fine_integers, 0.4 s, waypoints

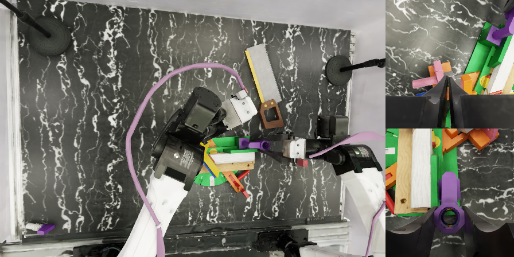R 371 -154 94, -1 88 -48, 100 1 0, 32. L 445 12 149, 21 -72 -66, -88 -43 19, 0. Camera 458 179 723, -6 -18 -98, 2 -98 18
37072,-15403,9408,-15513,-15721,-9244,3197,44461,1249,14893,21213,-11973,7900,0

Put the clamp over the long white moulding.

36349,-15254,9338,-17557,-14423,-10371,2556,44452,1233,14913,21288,-11962,7875,0
